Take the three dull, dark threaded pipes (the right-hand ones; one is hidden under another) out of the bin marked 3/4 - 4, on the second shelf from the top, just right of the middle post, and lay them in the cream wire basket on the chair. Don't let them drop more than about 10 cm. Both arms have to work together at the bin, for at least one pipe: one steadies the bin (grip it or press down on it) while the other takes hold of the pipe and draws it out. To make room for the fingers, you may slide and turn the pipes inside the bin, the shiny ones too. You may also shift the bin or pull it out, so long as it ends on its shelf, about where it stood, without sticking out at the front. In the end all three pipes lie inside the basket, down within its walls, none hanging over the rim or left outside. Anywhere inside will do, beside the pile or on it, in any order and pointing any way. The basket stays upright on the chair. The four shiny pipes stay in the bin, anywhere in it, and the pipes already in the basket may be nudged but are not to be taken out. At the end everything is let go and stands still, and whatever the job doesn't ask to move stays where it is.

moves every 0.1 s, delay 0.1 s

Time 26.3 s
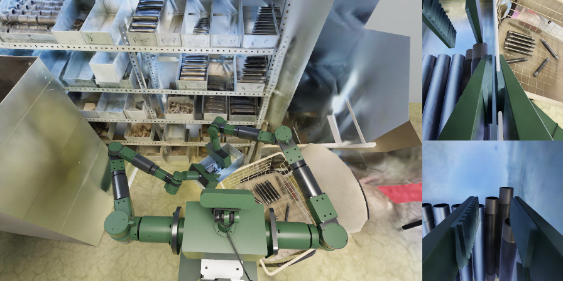C557 R514799395517596479563473428028e576706383 L510792381564570531561478424003e386737390

R493505504
R494505503
R494506502e497512501
R496504500e501511502
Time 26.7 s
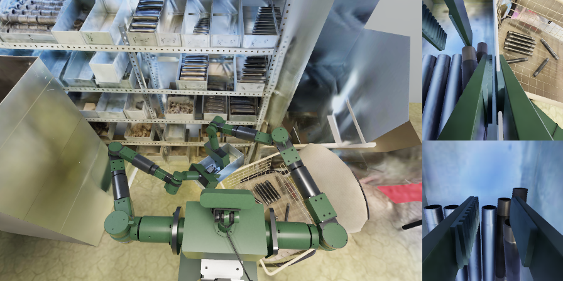C557 R512801397517596479563473428028e574708383 L510792381564570531562478424003e386737390

R498502498
R501501500
R504500503
R506500505
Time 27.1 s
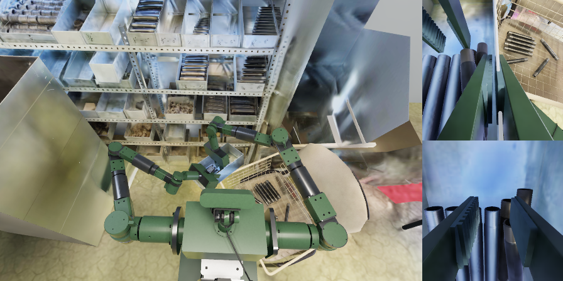C557 R512802397517596478563473427028e575711383 L510792381564570532561478424003e386737390

R506500505
R503500503
R501495501e505504502
R501490500e505501502
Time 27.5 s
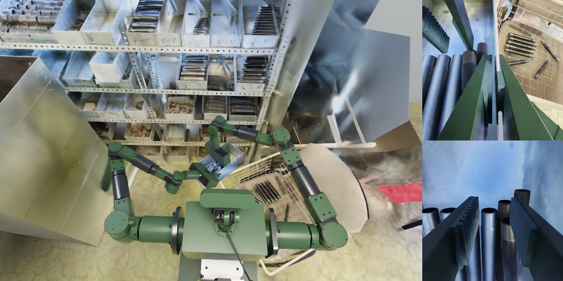C557 R513801398516596478564473428028e576711384 L510792382564570532561479424003e386737390

R501493498
R500497496
R500498496
R500498496
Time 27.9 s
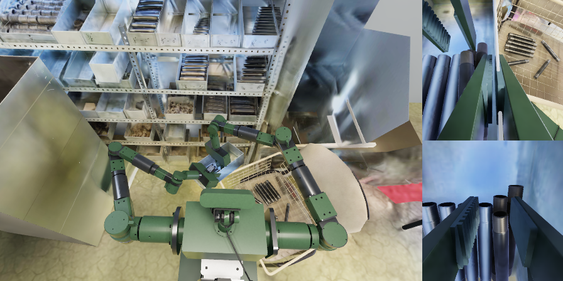C557 R513799396516596477564473428028e577711384 L510792382564570532562479424003e386737390

R500499496
R501499497
R501499498e504505502
R500499498e504506502
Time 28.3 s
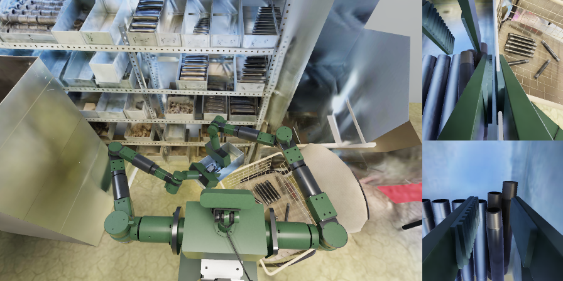C557 R513798395515596478564473428028e578711384 L510792382564570532562479424003e386737390

R499500497
R500500497
R500499497
R500499497
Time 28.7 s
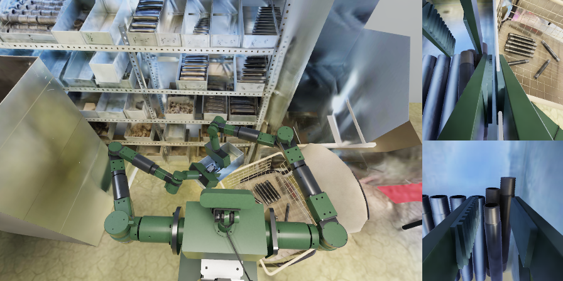C557 R513798393516596477564473428028e578712385 L510792382564570532562479424003e386737390

R499499497
R499500497
R500500497e503505502
R500499497e503506502
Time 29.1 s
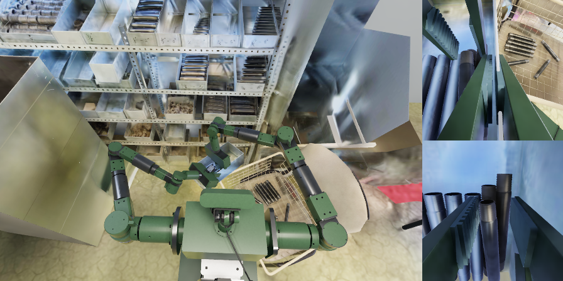C557 R512797392515596478564473428028e579712385 L510792382564570532562479424003e386737390

hold
hold
hold
hold
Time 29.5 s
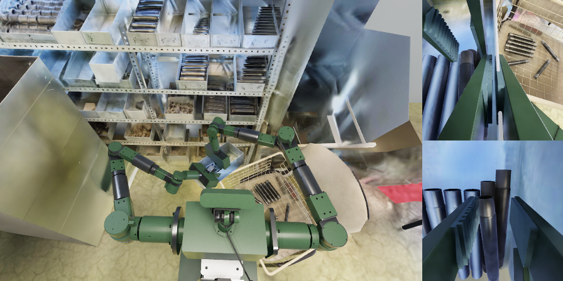C557 R512798392515596478564473428028e579713385 L510792382564570532562479424003e386737390

R499501501
R499502502
R499503502
R499503502
R499502501
R498502502
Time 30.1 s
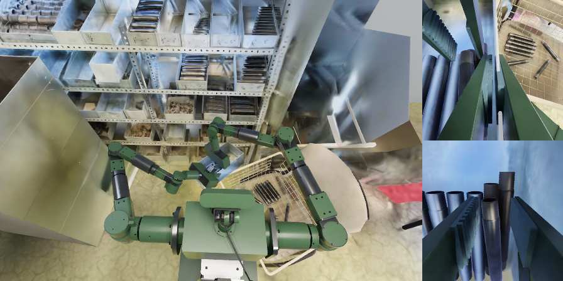C557 R512798392515596477563473427028e579714385 L510792382564570532562479424003e386737390

R498503502
R499503501e500508501
R500503500e502508501
R500503499
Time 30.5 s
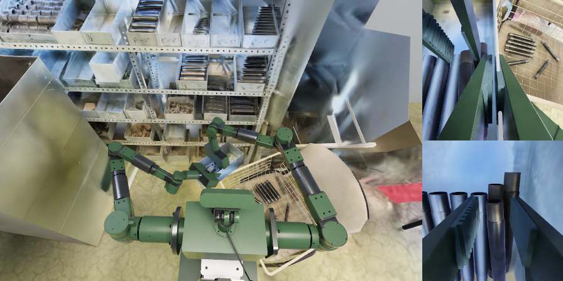C557 R511800393515596478564473428028e578716385 L510792382564570532562479424003e386737390

hold
R500502500
R500503500
R500502499
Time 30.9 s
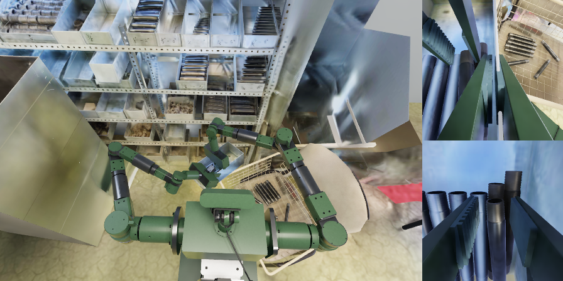C557 R511801393516596477564473428028e578717385 L510792382564570532562479424003e386737390

R501502499
R500503500
R500502500e502508501
R500502499e503508501
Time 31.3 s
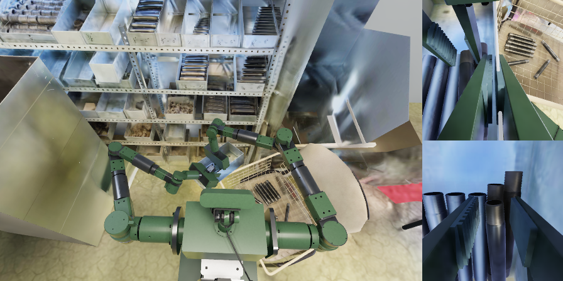C557 R511801393516596478564473428028e578717385 L510792382564570532562479424003e386737390

R501503500
R501502500
R500502499
R500503499
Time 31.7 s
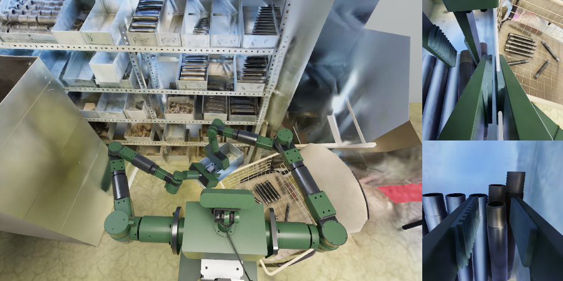C557 R512802392516596477564473428028e579719385 L510792382564570532562479424003e386737390

R500502500
R501502500
R501503500
R500500500
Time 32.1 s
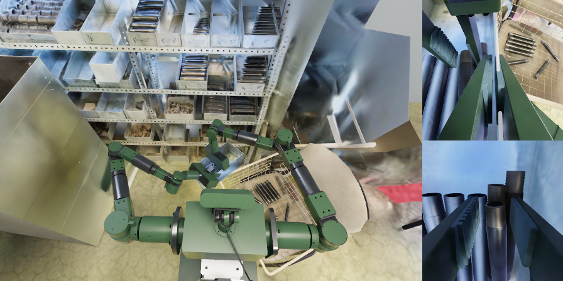C557 R511803392515596477564473428028e579720385 L510792382564570532562478424003e386737390

R500500500
hold
hold
R500500500500500500472
R501500500500500500472
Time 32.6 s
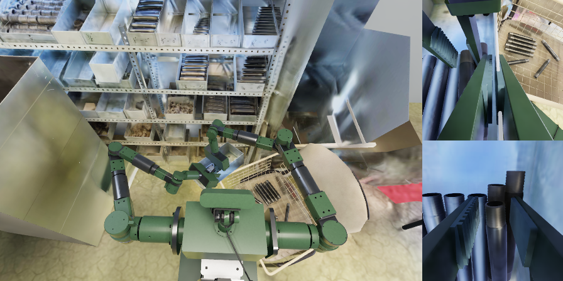C557 R512803392515596477564473428017e579720385 L510792382564570532562479424003e386737390

R500501501500500500484
R500501501500500500484
R500500500500500500484
R506491509
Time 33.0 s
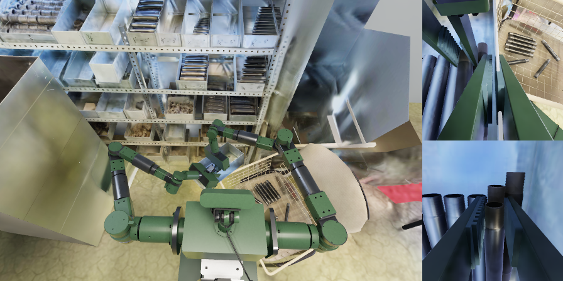C557 R512803392515596477564473428016e580719386 L510792382564570532562478424003e386737390

R511482518
R518475527
R524472532
R528471535
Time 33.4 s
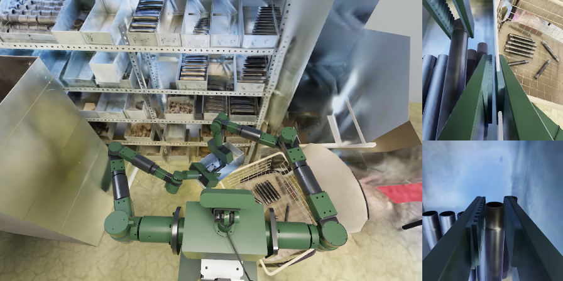C557 R520795402516596477564473428016e583715386 L511791382564569533561479424003e386737390

R527472534
R529470527501497501490
R531469520503494503490
R531472508504489505490
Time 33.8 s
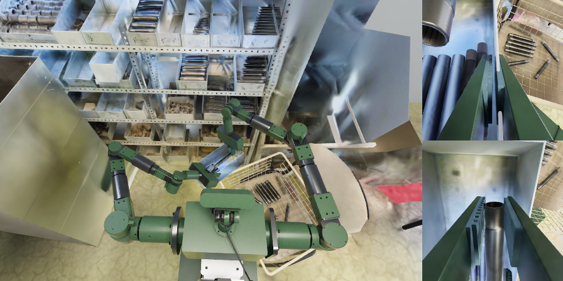C557 R533782413515597480567475431016e594707386 L510791382564569532561479424003e386737390

R532474499505486506490
R531475494505485507490
R531475494505486506490
R529477495504487506490
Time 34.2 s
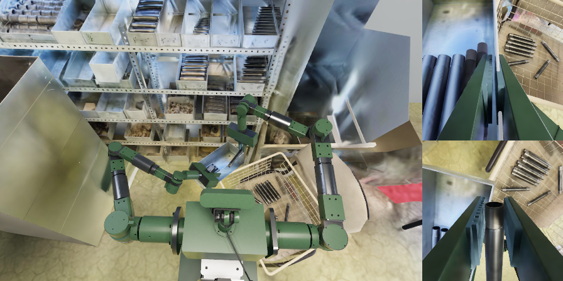C557 R544773411511599489581485444016e611699385 L510791382564570532561479424003e386737390

R527478495504487506490
R515487498503493503490e523488493
R504496500e506493497
hold
